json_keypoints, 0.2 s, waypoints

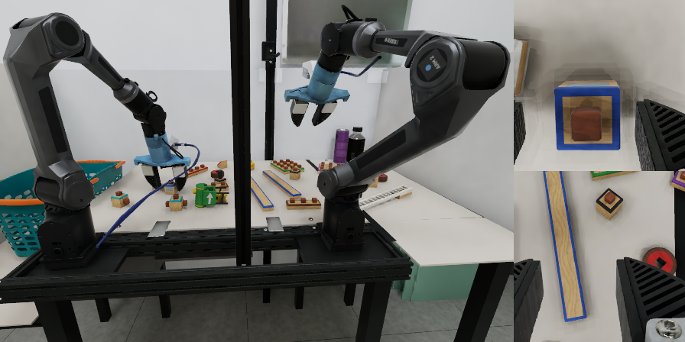R 213 -258 236, 66 6 -75, 8 -100 0, 39. L 278 161 26, 28 -4 -96, -17 -99 -1, 59. Camera -494 -54 318, 95 -8 -31, -9 -100 0
{"right": {"points": [133.8, -265.3, 325.7, 210.4, -228.8, 235.8, 215.4, -288.0, 235.7]}, "left": {"points": [244.2, 165.2, 141.2, 271.2, 121.9, 25.7, 284.4, 199.4, 26.5]}}

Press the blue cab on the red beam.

{"right": {"points": [133.8, -265.3, 325.6, 210.5, -228.7, 235.7, 215.4, -288.1, 235.6]}, "left": {"points": [245.8, 162.7, 139.1, 274.3, 117.3, 24.7, 288.1, 195.6, 24.7]}}
